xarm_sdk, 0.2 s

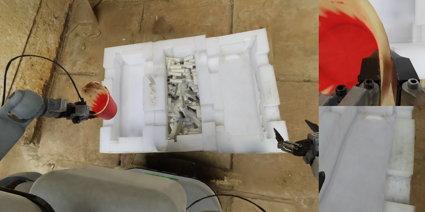R 306 -456 387, 76 29 -58, 38 -93 3, 101. L 267 311 340, 9 -30 -95, -99 -16 -4, 9. Camera 163 -175 1110, 22 24 -95, 14 -97 -21
right.set_servo_cartesian([306.2, -456.4, 386.8, 176.6, -54.3, 24.9])
right.set_gripper_position(850)
left.set_servo_cartesian([267.0, 310.9, 340.2, -177.6, -18.0, -81.4])
left.set_gripper_position(76)

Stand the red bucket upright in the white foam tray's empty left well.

left.set_servo_cartesian([256.1, 263.4, 340.1, -177.6, -18.0, -90.5])
left.set_gripper_position(0)
